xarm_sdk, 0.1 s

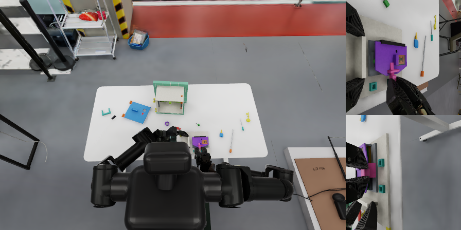R 315 -187 42, 71 2 -71, -2 100 0, 13. L 364 -125 13, 3 -86 -51, -100 -3 0, 70. Camera -122 -30 1256, 49 1 -87, 1 -100 -1
right.set_servo_cartesian([314.6, -186.5, 42.0, 179.8, 44.9, -179.1])
right.set_gripper_position(113)
left.set_servo_cartesian([364.4, -124.6, 13.3, -179.5, -59.5, -88.6])
left.set_gripper_position(631)

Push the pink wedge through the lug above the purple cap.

right.set_servo_cartesian([316.2, -186.7, 41.9, 180.1, 45.1, -179.0])
right.set_gripper_position(0)
left.set_servo_cartesian([364.1, -125.6, 13.3, -179.5, -59.1, -88.7])
left.set_gripper_position(311)
